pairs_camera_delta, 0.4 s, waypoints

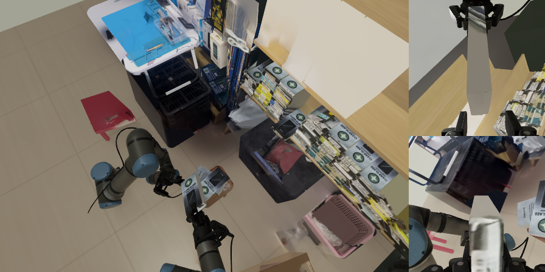R -34 299 961, -22 -56 80, 65 53 55, 30. L -104 219 1134, 68 -8 -73, 65 52 55, 45. Camera 1462, 0 -45 -90

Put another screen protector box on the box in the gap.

R: position x=+82 y=-93 z=+7 rotation rx=+5.0 ry=+5.0 rz=+17.0 grip=-30 | L: rotation rx=+0.0 ry=+0.0 rz=-0.1 grip=-1
